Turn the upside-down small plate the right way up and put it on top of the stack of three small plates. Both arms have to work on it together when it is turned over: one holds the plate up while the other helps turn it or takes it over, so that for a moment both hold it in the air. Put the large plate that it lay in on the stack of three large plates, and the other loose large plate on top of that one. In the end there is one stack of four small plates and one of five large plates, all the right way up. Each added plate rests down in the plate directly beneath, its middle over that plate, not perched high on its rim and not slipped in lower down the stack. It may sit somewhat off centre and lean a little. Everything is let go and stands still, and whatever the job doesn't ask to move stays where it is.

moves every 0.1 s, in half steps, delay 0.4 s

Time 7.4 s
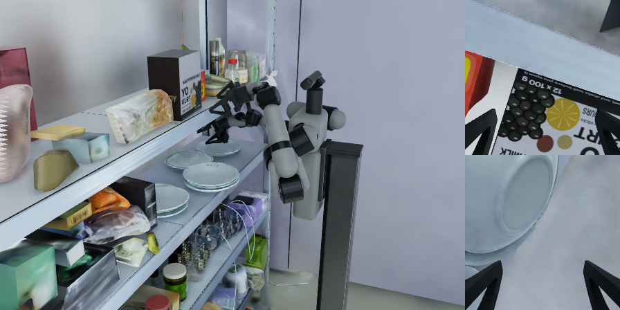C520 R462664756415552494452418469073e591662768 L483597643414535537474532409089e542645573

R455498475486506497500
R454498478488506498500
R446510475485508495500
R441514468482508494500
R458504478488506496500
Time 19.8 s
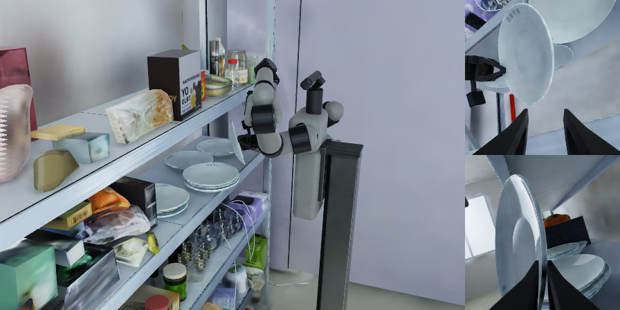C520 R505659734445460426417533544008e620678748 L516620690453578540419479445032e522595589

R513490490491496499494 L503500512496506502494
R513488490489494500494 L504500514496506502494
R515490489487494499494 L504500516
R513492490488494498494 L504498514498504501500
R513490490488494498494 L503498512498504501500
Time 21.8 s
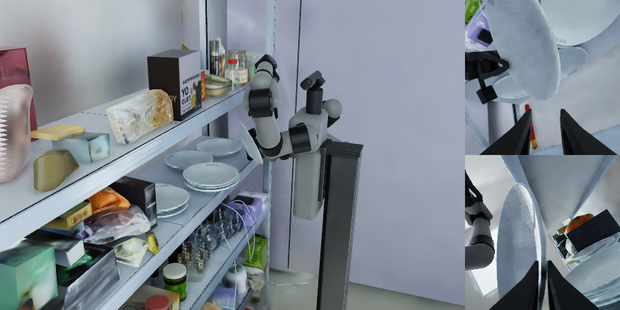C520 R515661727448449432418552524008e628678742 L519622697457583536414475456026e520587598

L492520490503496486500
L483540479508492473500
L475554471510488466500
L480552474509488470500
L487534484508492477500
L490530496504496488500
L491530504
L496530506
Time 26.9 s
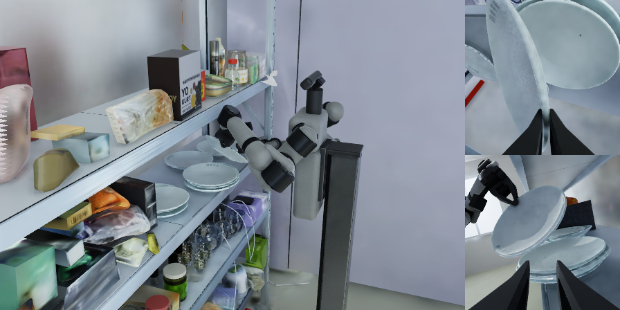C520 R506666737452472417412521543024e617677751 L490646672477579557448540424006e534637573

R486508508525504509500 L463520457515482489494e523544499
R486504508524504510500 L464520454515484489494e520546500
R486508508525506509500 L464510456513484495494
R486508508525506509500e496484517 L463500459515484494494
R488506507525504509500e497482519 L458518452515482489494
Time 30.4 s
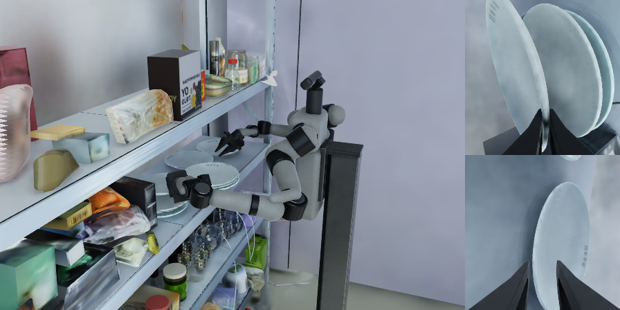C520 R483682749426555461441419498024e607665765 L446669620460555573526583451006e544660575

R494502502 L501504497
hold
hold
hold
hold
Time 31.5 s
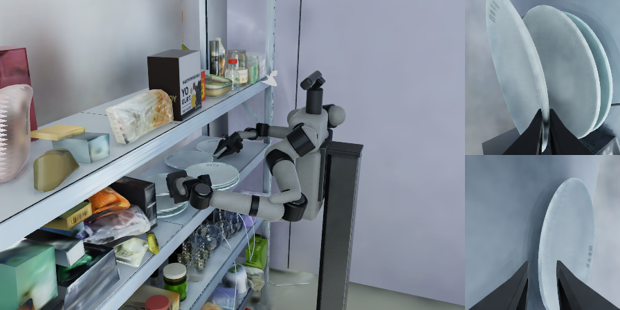C520 R481684750426555461442419497024e605665765 L446670620461556573527583451006e544661576

R477502501 L494520496
R492496501 L495516498
R500496500501500502477 L497512497499500503514
R500498500501500502477 L496506495498498501508
R499498503501500502489 L497504497498498501507
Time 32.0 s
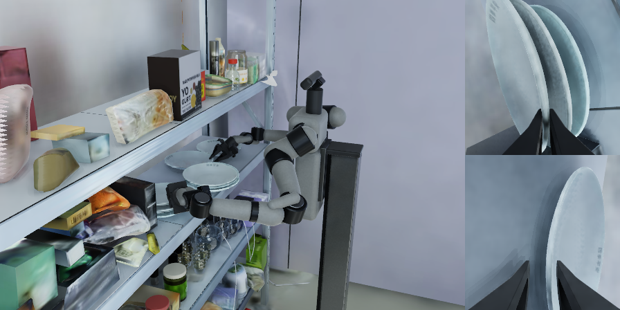C520 R475690750426555461441419498024e600667765 L445679619459555572525583450006e544664577

L498508496
L498508494
L498508494
R500472500501500508496 L504502488
R500446500500500515496 L509496481
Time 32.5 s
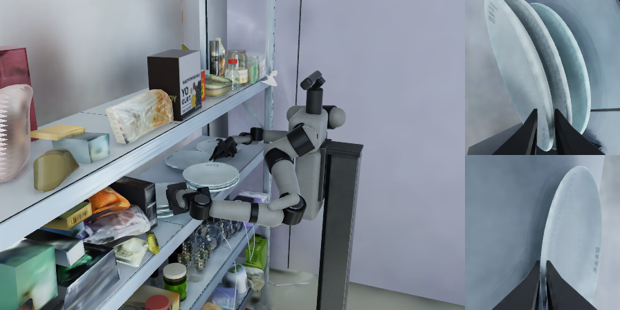C520 R475690750425554461442418498005e600667765 L445680619458554573523584452015e544665577

R499428498498500522496 L517492467
R494414496496500528496 L525490461
R494412492497498519496 L531488450
R497416488497498508496 L535484444
R510430466498488505496 L525498461
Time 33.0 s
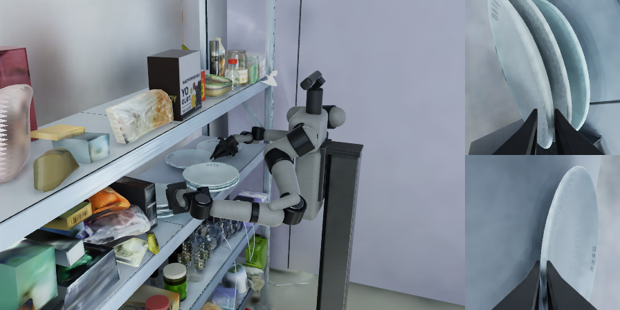C520 R476685752422551462447415496005e601667765 L445677616457554573522584451015e545664577

R519444447500480504496 L514512486
R517468452499480503496 L508512499
R520474448499480503496e500500500 L506510500
R523476441497480503496e499504498 L506510500
R528474426495476504496 L506510500
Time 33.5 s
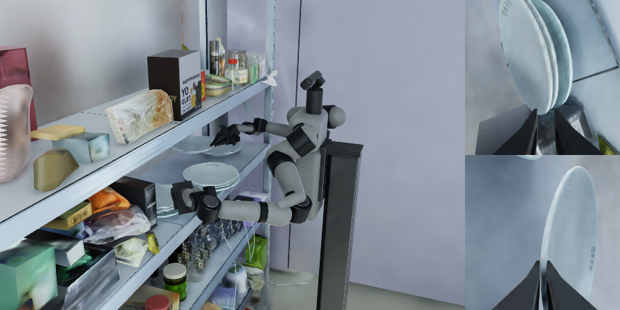C520 R477670746422544456453412494005e602665766 L450673606456553572523585452015e548662575

R529476425495472504496 L504506500
R531484429497470503496 L502504499e496510506
R525482435497474503496 Le496510506
R526480433497474503496
R529482434497472503496 L496494502
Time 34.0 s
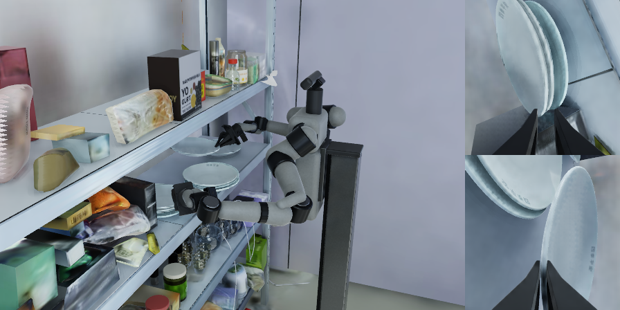C520 R483668734430545444455412486005e603665766 L451674606457554572523584451015e548662575

R530482436497472503496 L498496501
R517484458496484502496
R513482464496488502496
R513482464497486503496
R516484461497484503496
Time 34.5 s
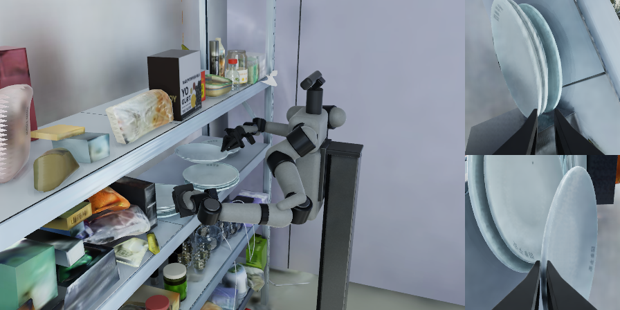C520 R491669717446545429459412475005e601663768 L451675606458555572524584451015e548663576

R513482469497488503496
R507484475497492503496e493510494
R508484477497492503496e493510494
R508484477495492504496
R508484477497492503496
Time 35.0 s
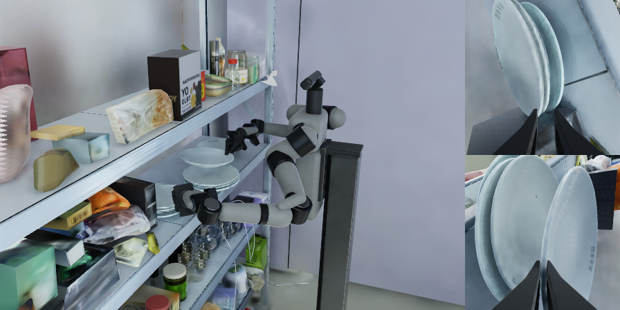C520 R494669710454545424461412471005e599663768 L451675606457555572524583451015e548663576

R506484478497494503496
R505484481497494503496
R503486486495496504496
R501486493
R500486494
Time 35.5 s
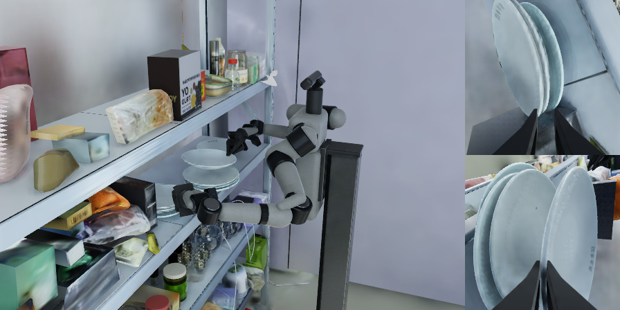C520 R496668707457545422463412469005e598664767 L451675606457555572524583451015e548663576

R500486494
R500486494
R500488496
R500490496
R500492496
R501494497
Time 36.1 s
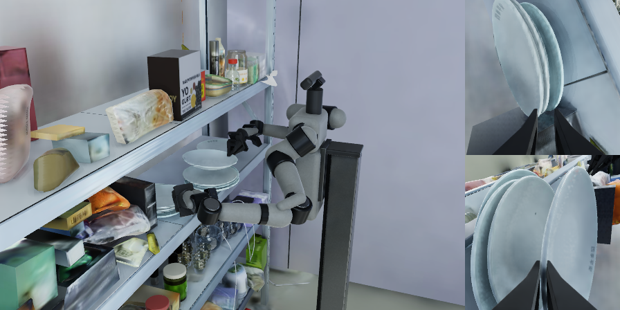C520 R496668705458545421464412469005e597664767 L451675606457555572524584451015e548664576

hold
hold
hold
hold
R499528503506500489496
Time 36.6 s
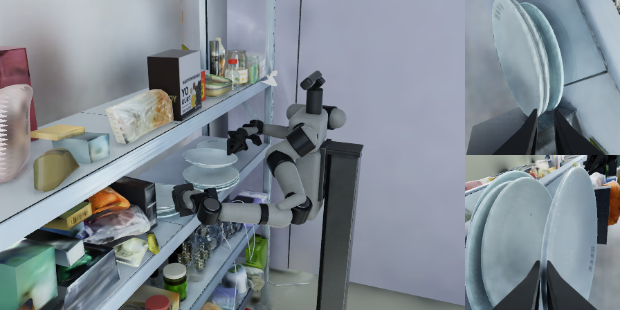C520 R496667705458543420465411470005e597664767 L451675606457555572524584451015e548664576

R500554504513500479496
R498562510516500480496
R493552514514502488496
R493538509508502494496
R496530506506502498496
R498520505504502500514
R500512504502500499510
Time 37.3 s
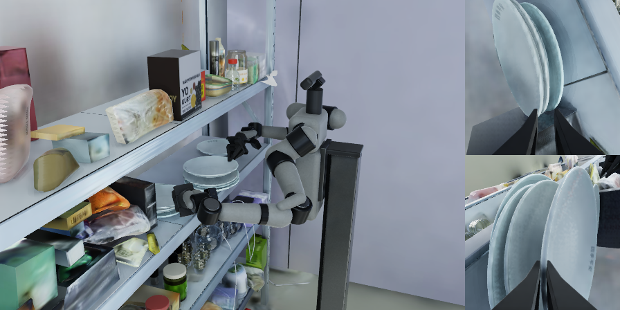C520 R497676705464552423456417465005e596664767 L451675606457555572524584451015e548664576

R499508503502500499508
R500510504
R500510504
R499512507
R504508514
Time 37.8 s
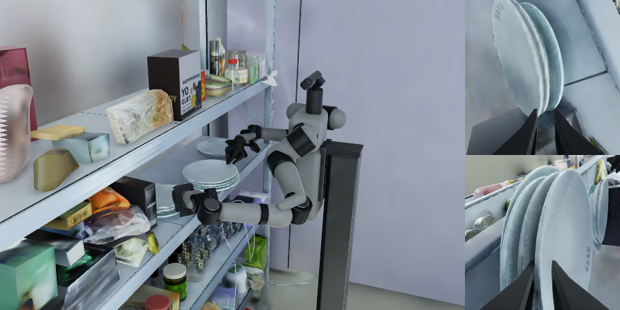C520 R496678705464552423456417464015e596664767 L451675606457555572524584451015e548664576

R508502520
R516494532
R520488542
R526484552
R531484559
R526498567503508497500
R521508571503514497500
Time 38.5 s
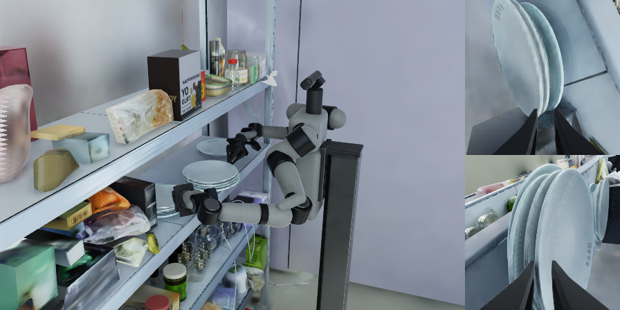C520 R498676710464553423456418464015e599660769 L451675606457555572524584451015e548664576

R523514571501516497500
R523516571500516496506
R522516569500516496506
R523516571502514495500
R517514545501508497500
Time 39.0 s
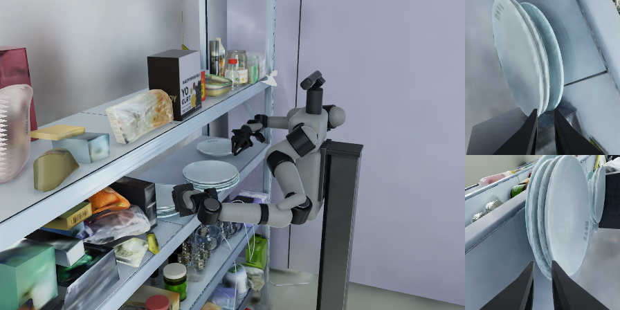C520 R502672725458553427455417465015e606652772 L451675606457555572524584451015e548664576

R513512547501512497500
R516508558502516499500
R519508577502520499500
R516512548499512498500
R513510547502514499500
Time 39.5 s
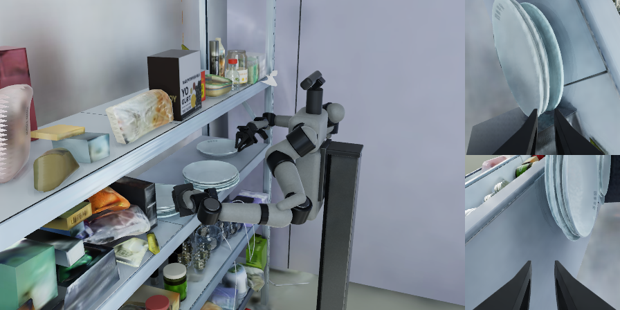C520 R506673741449554433451418471020e614655768 L451675606457555572524584451015e548664576

R516508560504520498500
R517508567502522499500
R518514564499522498500
R518512568502524499500
R518510575504524498500
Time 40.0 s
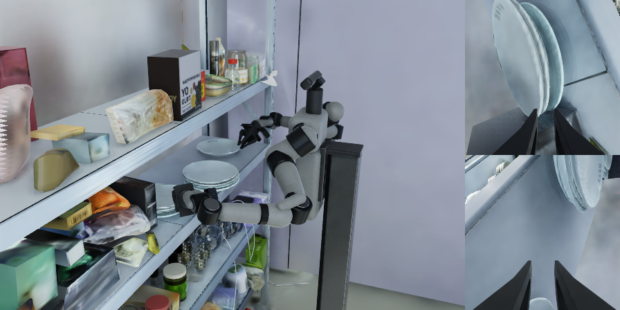C520 R509673756439555443448418477020e618660764 L451675606457555572524584451015e548664576

R518514575501524497500
R517514577503526497500
R519516577503526497500
R518516575504524498500
R516518569503524497500
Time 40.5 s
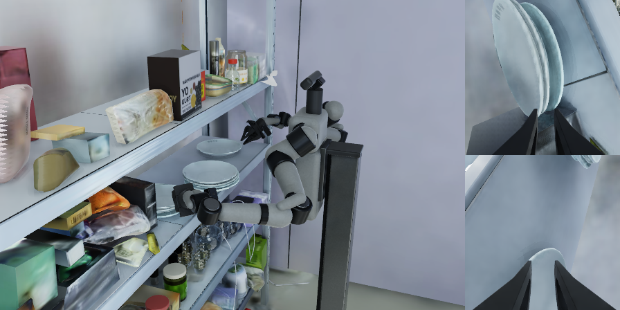C520 R513674772429553454446417488020e621664759 L451675606457555572524584451015e548664576

R511514558502522499500
R508508544502516499500
R503518529502510499500
R496522517
R496524510
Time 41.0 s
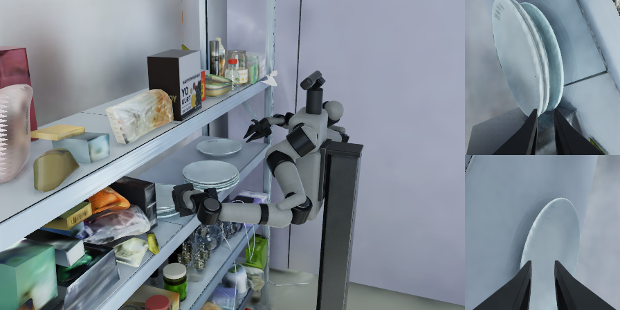C520 R516677788421554470444417497020e622667757 L451675606457555572524584451015e548664576

R499524507
R498518505
R497516503
R498518505
R498518505
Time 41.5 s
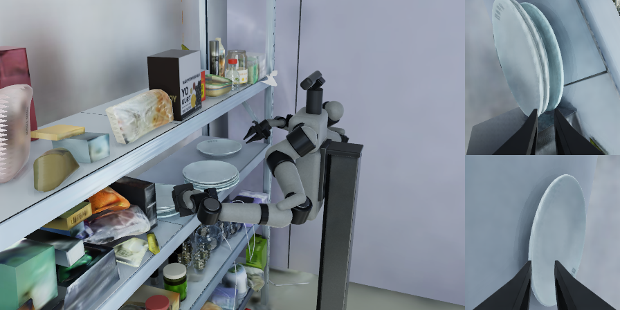C520 R516681793420554474444417499020e621668756 L451675606457555572524584451015e548664576

R500514504
R502506504
R502502504
R503504501
R503504501
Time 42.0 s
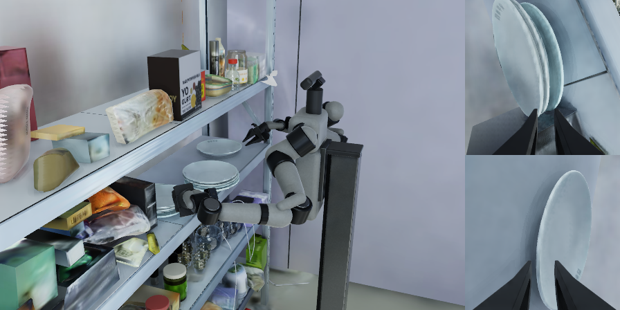C520 R515684793420554474444417500020e620668757 L451675606457555572524584451015e548664576

R503504501
R503504501
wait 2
R487514505
R476526510
R467526505
R465514504
R477506501500500500480
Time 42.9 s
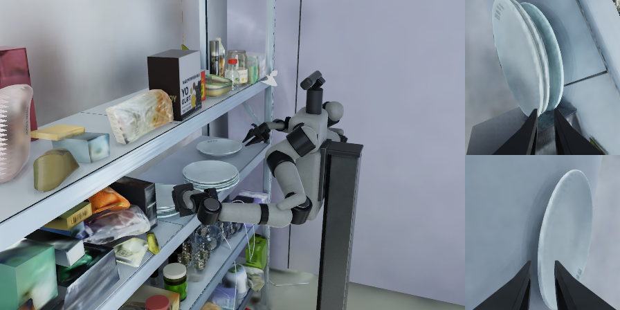C520 R515685794420554474444417499020e619668757 L451675606457555572524584451015e548664576

R491500504500502500480
R498502505499502498492
R500504504499502498493
R500502504499502498493
R500504504499502498493
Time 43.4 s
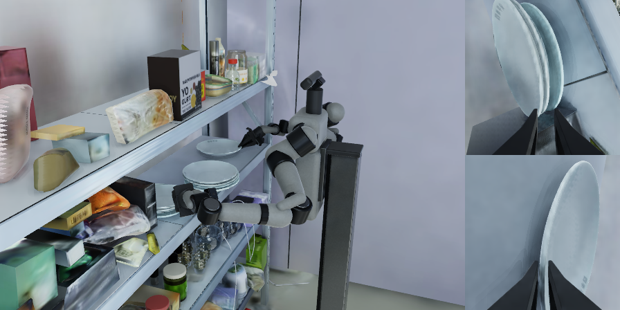C520 R509689794420554473445417498008e616668760 L451675606457555572524584451015e548664576

R500472504499502509493
R499442503501502517493
R496426486500496520493
R487416464498486522493
R480430441500478515493
R477442429502472510493
R477450429503472507493
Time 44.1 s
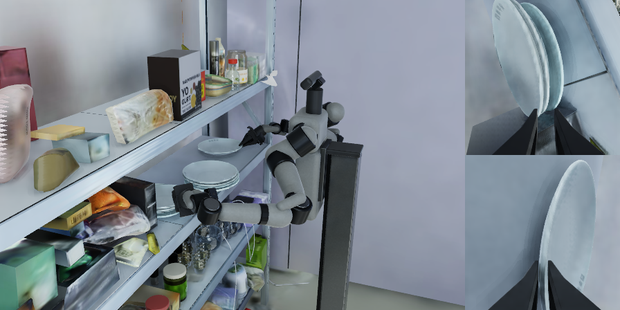C520 R510685795418551475448415500008e616668759 L451675606457555572524584451015e548664576

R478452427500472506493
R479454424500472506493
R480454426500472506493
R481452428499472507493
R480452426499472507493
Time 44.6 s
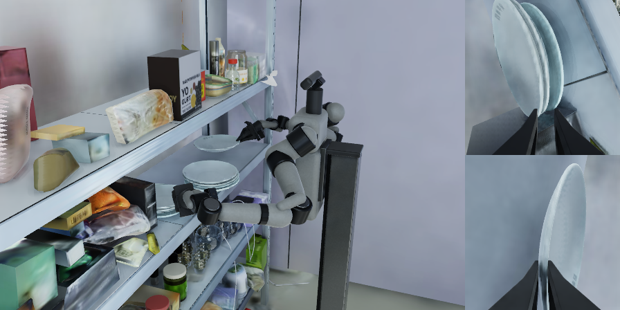C520 R506677783421547461452413493008e615666761 L451675606457555572524584451015e548664576

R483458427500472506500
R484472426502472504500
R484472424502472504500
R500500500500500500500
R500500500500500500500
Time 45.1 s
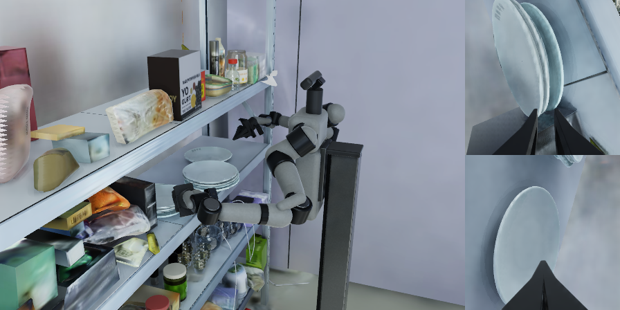C520 R501669765431545444457412482000e612661766 L451675606457555572524584451015e548664576

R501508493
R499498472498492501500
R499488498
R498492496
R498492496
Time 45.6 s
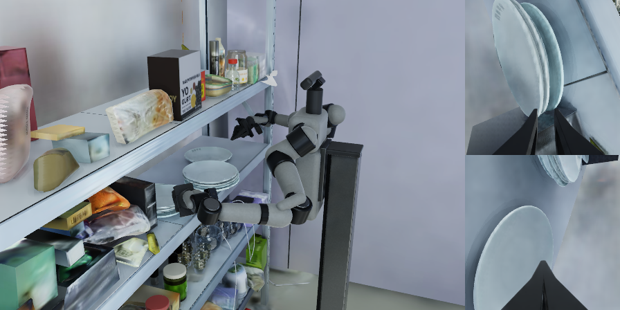C520 R500670758437545437457412480000e609658768 L451675606457555572524584451015e548664576

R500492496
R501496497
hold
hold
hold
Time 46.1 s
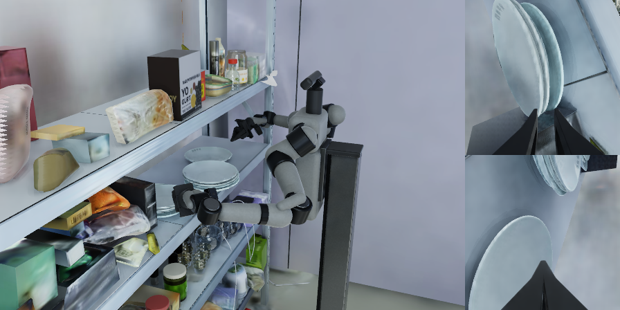C520 R499668758436545438458412480000e609658769 L451675606457555572524584451015e548664576

R509508527506508498518
R516516554511516495518
R513518542508514494515
R512534545507516491506
R510536554510518492505
R507528547508516494500
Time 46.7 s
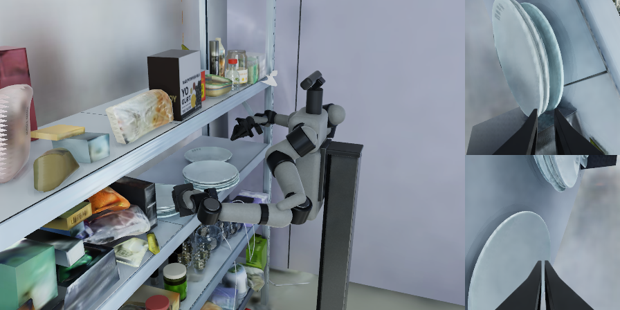C520 R500667762433547442458412478016e610658768 L451675606457555572524584451015e548664576

R503532533505512496500
R500534526505510496500
R499532524503510497500
R499520513501506497500
R497518508
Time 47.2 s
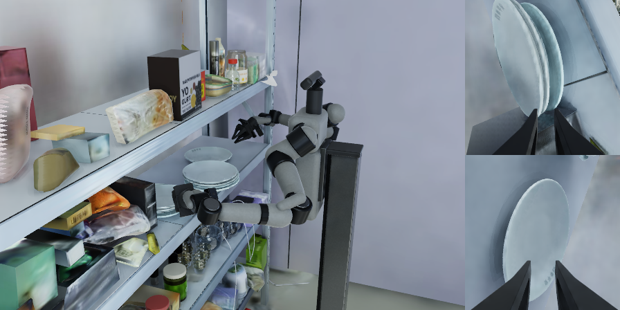C520 R502674771430553453452416477022e613660766 L451675606457555572524584451015e548664576

R495522504
R495522504
R495516504
R494514502
R494516500
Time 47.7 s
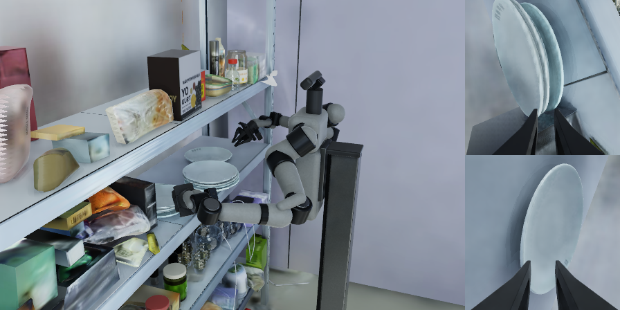C520 R502679774429556457449417477022e612662765 L451675606457555572524584451015e548664576

R496514502
R497508503
R499504503
hold
hold
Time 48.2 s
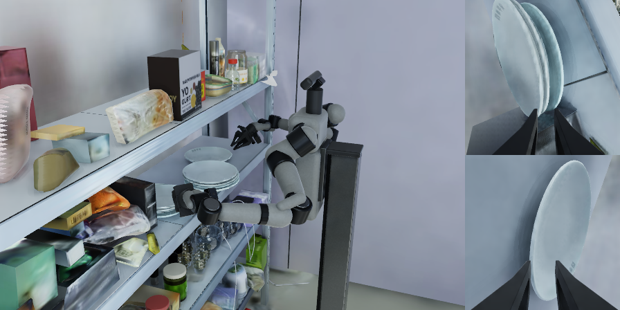C520 R501683774429556457449417477022e611663765 L451675606457555572524584451015e548664576

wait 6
R497514503497502499500
R494526507
R486530502
R475520493
R469512489
R472510494
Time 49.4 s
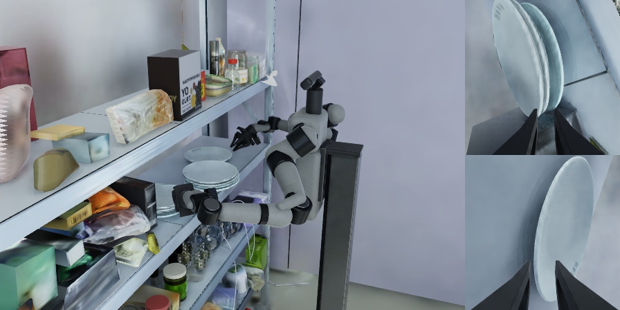C520 R500686775429556458448417479022e610664765 L451675606457555572524584451015e548664576

R483504501498502501479
R493498503498502501479
R500502504499502498491
R502504504501502497493
R502504504501502497493
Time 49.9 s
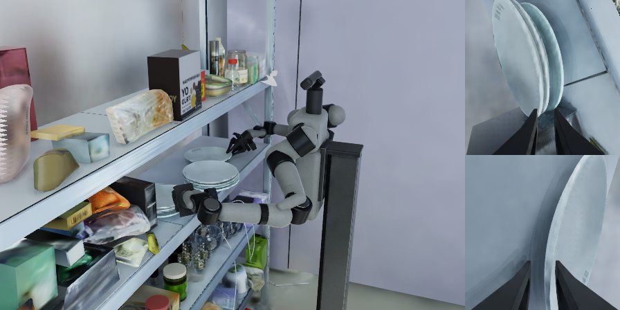C520 R494690772428554456449416479010e607666765 L451675606458555572524584451015e548664576

R502504504501502497493
R501496502498502501493
R501488502498502505493
R503474501498500510493
R500460500495500513493
R498448496494498516493
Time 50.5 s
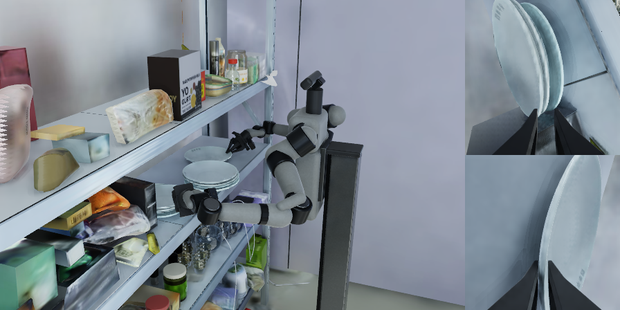C520 R494689773428554457449416480009e606666765 L451675606458555572524584451015e548664576

R495436493494498518493
R495446493496498517493
R494462492496496512493
R495474493497498508493
R493476494497498508493
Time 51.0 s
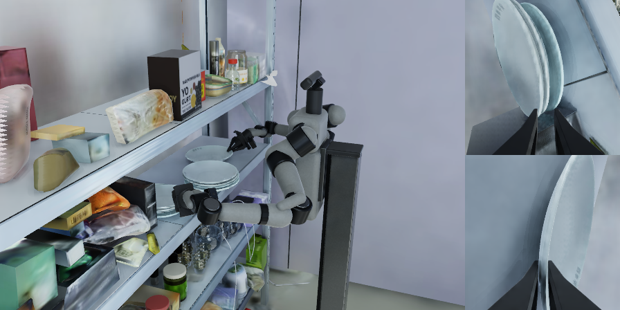C520 R495686774425550457452414483009e607667764 L451675606458555572524584451015e548664576

R493474494498498510493
R495474493499498507493
R496478495499498507493
R497484499
R498492501
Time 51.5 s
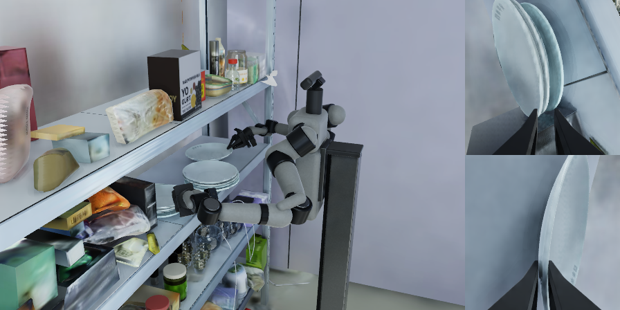C520 R495684774424549456454413483008e608667764 L451675606458555572524584451015e548664576

hold
hold
hold
R501480502
R501460502
